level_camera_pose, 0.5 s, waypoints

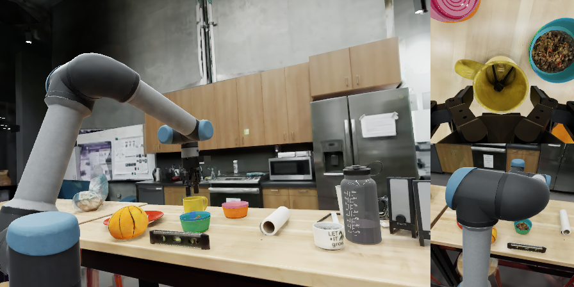R -109 152 1078, 0 100 -1, -29 -1 -96, 79. Camera 274, 0 -5 100, 100 8 0
R473538519500600499471499404079

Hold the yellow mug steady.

R471532521500600500471500404085
